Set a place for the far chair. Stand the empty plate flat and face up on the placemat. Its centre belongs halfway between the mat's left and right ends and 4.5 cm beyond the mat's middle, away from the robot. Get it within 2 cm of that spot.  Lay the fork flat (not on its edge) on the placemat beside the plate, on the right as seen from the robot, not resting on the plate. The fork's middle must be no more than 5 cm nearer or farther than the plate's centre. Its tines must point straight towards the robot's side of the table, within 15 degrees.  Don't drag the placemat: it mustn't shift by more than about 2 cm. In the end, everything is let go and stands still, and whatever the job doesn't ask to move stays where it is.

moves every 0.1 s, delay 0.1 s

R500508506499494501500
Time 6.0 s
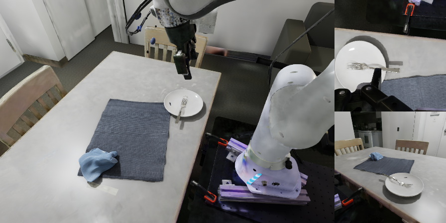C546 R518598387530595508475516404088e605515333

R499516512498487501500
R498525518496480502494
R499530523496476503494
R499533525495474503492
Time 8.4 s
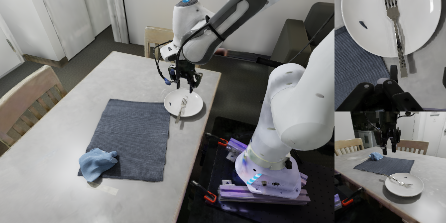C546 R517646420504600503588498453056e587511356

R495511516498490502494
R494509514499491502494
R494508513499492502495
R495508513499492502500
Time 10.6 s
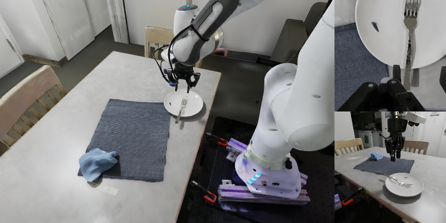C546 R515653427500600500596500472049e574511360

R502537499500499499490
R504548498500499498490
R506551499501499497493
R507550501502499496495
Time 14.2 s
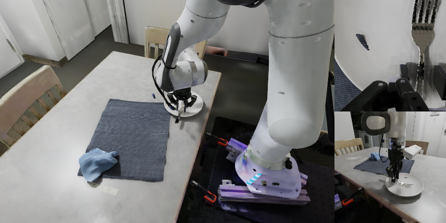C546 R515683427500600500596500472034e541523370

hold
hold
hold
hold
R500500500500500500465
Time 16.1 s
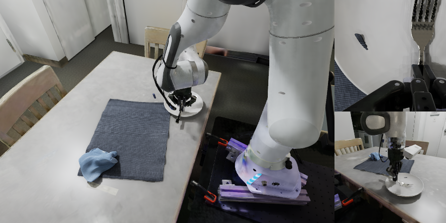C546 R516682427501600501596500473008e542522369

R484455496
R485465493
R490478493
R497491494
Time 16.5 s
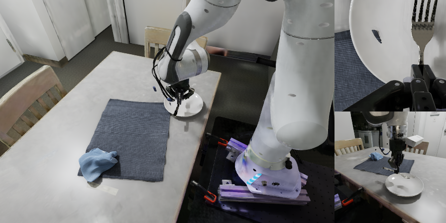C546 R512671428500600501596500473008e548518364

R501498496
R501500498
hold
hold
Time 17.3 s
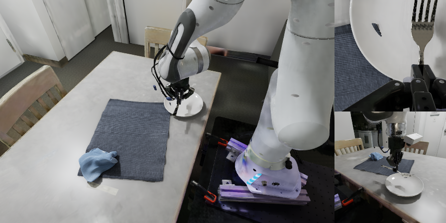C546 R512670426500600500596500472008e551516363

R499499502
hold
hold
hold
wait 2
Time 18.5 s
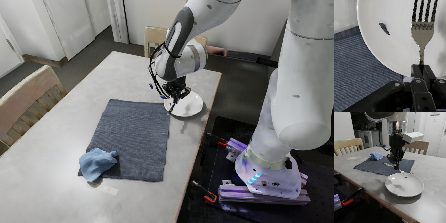C546 R507668426500600500592500460008e550517362

R464509505501527497492
R465510506501528497492
R465511506502528497492
R464511506502528497492
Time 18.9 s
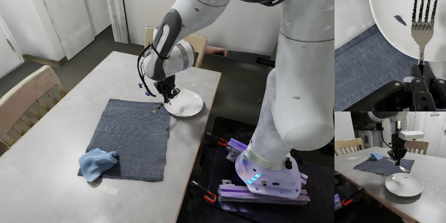C546 R497668426502600500578499437008e544519361

R463511506502528497492
R463511506501529497492
R463511506501529497492
R463512506501529497492
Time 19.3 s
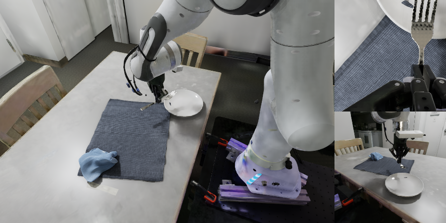C546 R487668426504600500558498418008e537522359

R462512506502528497492
R462513506502528497492
R461513506502528497492e467526498
R461513505502528498492e468526498
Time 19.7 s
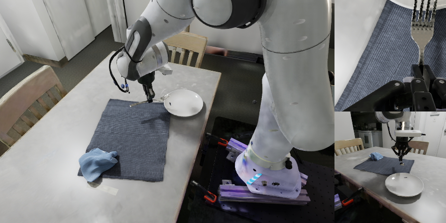C546 R477668427507600500533497406008e530526357

R461513505501528498492
R461514503501528498492
R460516502501528498492
R463520502501528498492
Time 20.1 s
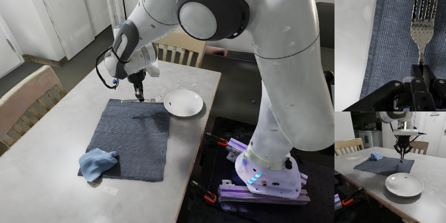C546 R467667428509600499506498400008e524531357

R466523502501528498492
R471531503501522498492
R476536503501515499492
R480538503500510499492
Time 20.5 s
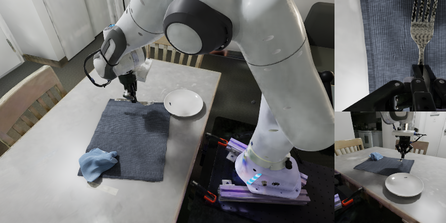C546 R459670428510599498481500402008e518537356

R485533501500506500492
R488531499499504500492
R491528498
R492527498
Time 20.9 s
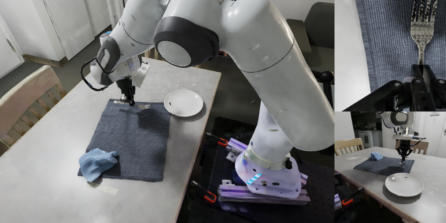C546 R456676429511599499476501403008e513543356

R493526498
R493526499
R493526499
R493526499
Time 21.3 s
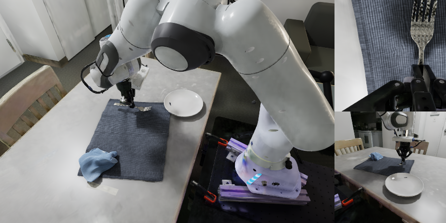C546 R456679428512599498476501403008e512545356

R493524500
R494522500
R493519500
R493517500499501503492
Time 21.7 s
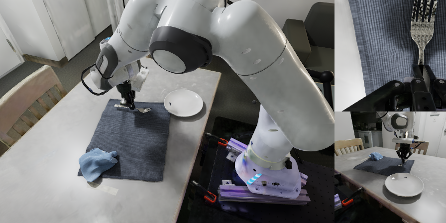C546 R456681428513599498475501403008e511547357

R493516500500501503492
R494516500499501503492
R495515501
R497511501
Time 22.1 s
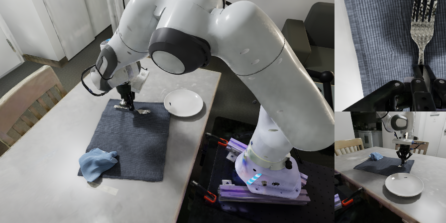C546 R455683428511599497474500404008e510548357

R498506502
hold
hold
hold
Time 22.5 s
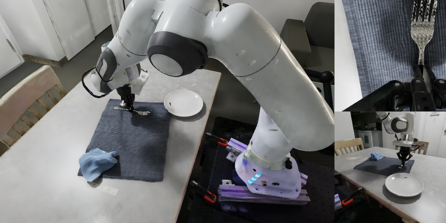C546 R454686428510599497474499404008e509549358

hold
hold
hold
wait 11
R501499499500500500520
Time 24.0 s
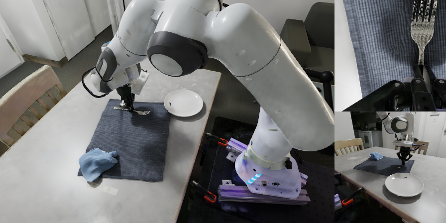C546 R454686428510599497474499403008e509550358

R501499499500500500520
R501499499500500500519
R501499499500500500511
hold
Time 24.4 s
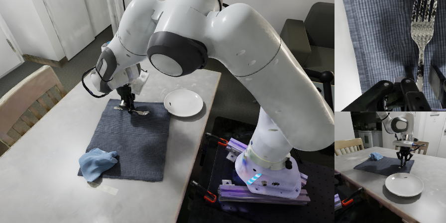C546 R454686428510599497474499403026e509549358

hold
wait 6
R500486499
R500474499
R507456502499500501500
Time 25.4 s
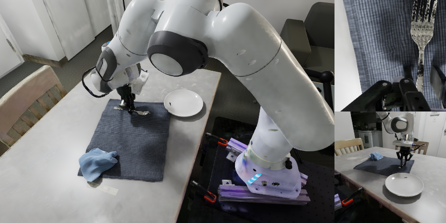C546 R454685429510599497474499403027e510548358

R517443505497501501500
R533453508493503502500
R545468510489505504500
R551484512486506505500
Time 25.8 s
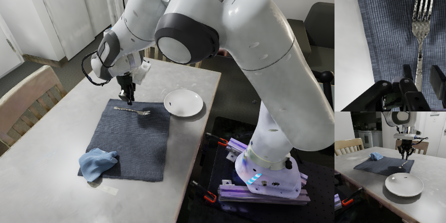C546 R456672431505600495472497404027e515541358

R552495513484506507500
R549499513484506508500
R545500512484506509500
R530499506488505507500
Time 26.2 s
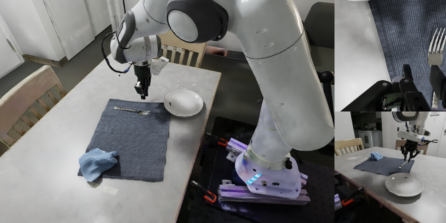C546 R473671437499598482466483407027e522536366

R528498506488505507500
R528498506487505507500
R534498509486505508500e520499531
R528498509489504507500e518499527
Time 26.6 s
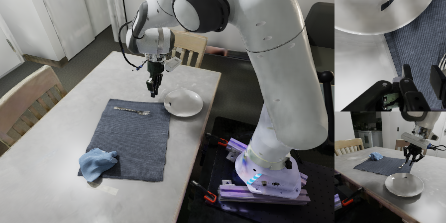C546 R483671441491596472463471412027e526535373

R530498511488505508500
R531497511487506509500
R534498513486506509500
R526498512489505508500
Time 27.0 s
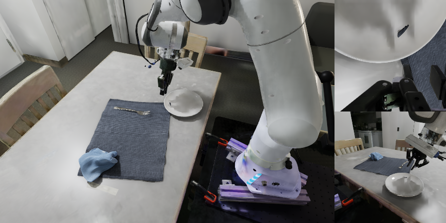C546 R495671444483591463461459418027e531535380

R528500515489505508500
R528502516488505508500
R533504519486506508500
R526506519488504506500
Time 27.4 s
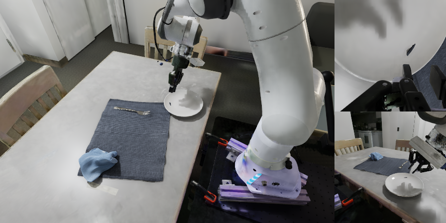C546 R505670447473585455459448425027e537535387

R528507521488504506500
R529508522488504507500
R533508523486505508500
R527508521489504506500
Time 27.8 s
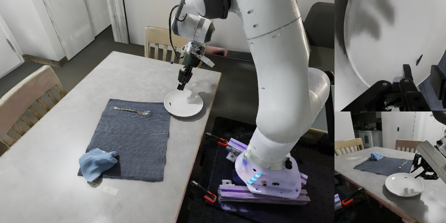C546 R515670451465578448459438433027e541539395

R530508522488504506500
R529508521488504506500
R527507520488504507500
R526508520489504506500
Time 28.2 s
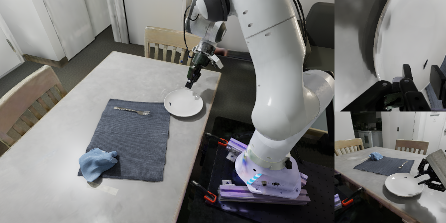C546 R526671455457571444460429442027e546545403

R520508516491502505500
R515507514492501504500
R511506512492500503500
R509505511493500503500
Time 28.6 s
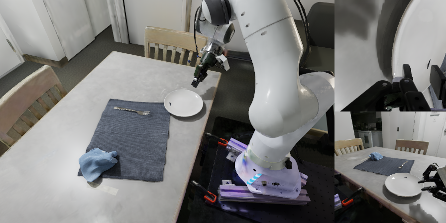C546 R533671459452565441461424448027e551550409

R509505510493500502500
R509505509494501502500
R510505508494501502500
R509505508494501502500
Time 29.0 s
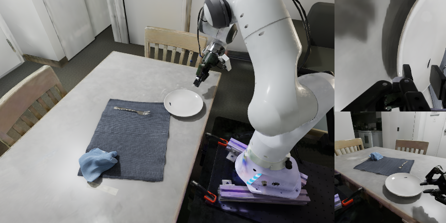C546 R535672461450562439462421451027e553553412

R509504507494501502500
R506504506494500502500
R503504505495500501500
R501504505496499501500
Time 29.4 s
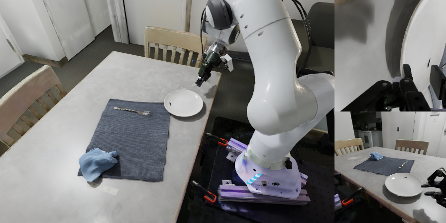C546 R538672462448560439463420453027e555555414

R500504504496499501500
R500504503496499501500
R501504503496500500500
R501504504497500500500
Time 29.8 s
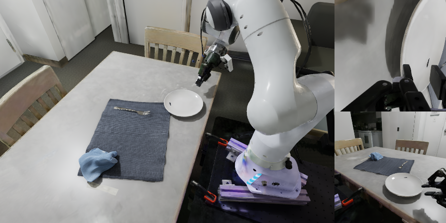C546 R538672462448558438464419454027e555557414

R501503504
R500500504
R499498503
R498497501
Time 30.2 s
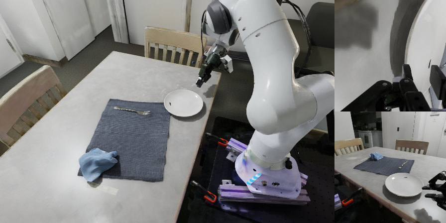C546 R538674463448557436465418455027e556560416

R498497500
R499498499
R500499498
R500499498
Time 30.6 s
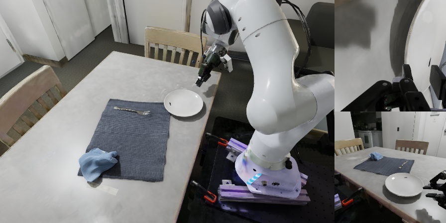C546 R538673463448557436464418456027e556560416

R500499498
R500499498
R500499498
R500499498
R500499498
R500499498
R500499498
R500499498
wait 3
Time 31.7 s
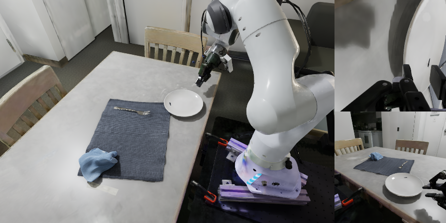C546 R538673463448557436464418456027e556559416

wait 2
R501502501
R501502501
R501502502
hold
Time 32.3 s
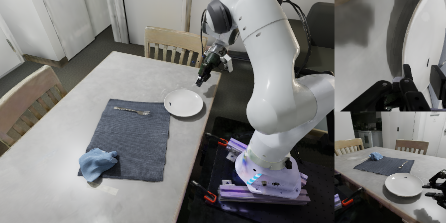C546 R538673462448557436464418456027e556559416

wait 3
R500510499
R499519497
R498525495
R497529494
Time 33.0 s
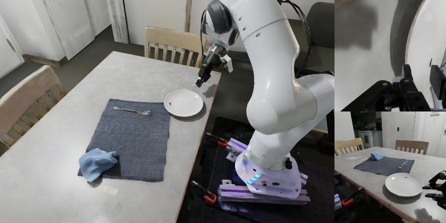C546 R538674462448558437463418456027e555559416

R496527494
R495523495
R493517493
R491512491
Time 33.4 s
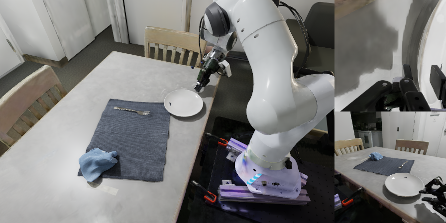C546 R537681460449558436462418456027e554562417

R489508489
R488506489
R489503489
R492501492
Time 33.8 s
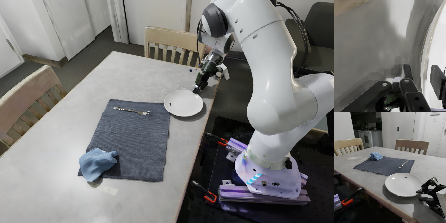C546 R534683457449557436462418457027e552562416

R493500493
R494500493
R493500492
R492500491
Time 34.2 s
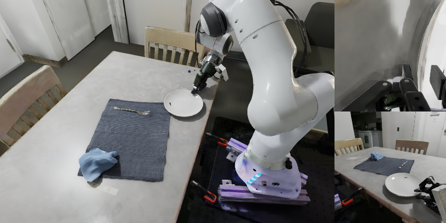C546 R532683455449557436462418457027e551561415

R493500493
R494500495
R496500497
R497500498
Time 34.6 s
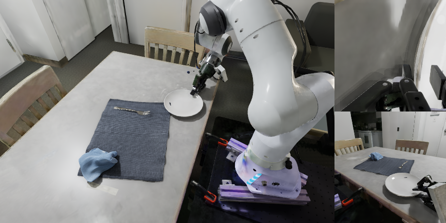C546 R531683454449558436462418456027e550560414

hold
hold
hold
hold
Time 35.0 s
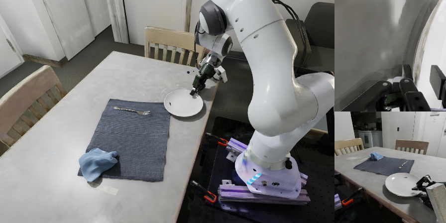C546 R531683453448557436464418456027e550560414

hold
hold
R500500501500500500472
R500500501500500500472
